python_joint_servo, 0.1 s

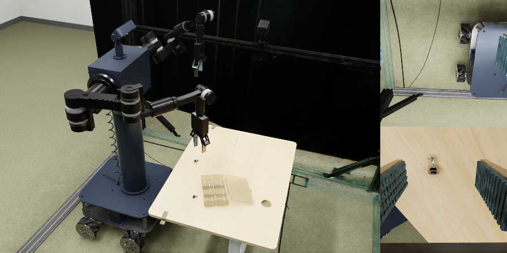R joints -1 101 -43 88 89 -4, 441 -24 100, 1 1 -100, 85 -53 1, 58. L joints -34 -1 -114 73 -121 151, 267 452 289, -1 -3 -100, 2 -100 3, 84. Camera 914 -1472 1278, -28 78 -56, 94 34 0
right.servo_j([-0.026, 1.754, -0.743, 1.544, 1.545, -0.078])
right.gripper.move(0.058)
left.servo_j([-0.596, -0.015, -1.986, 1.279, -2.112, 2.631])
left.gripper.move(0.084)

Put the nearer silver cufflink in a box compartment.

right.servo_j([-0.038, 1.743, -0.766, 1.534, 1.540, -0.084])
right.gripper.move(0.052)
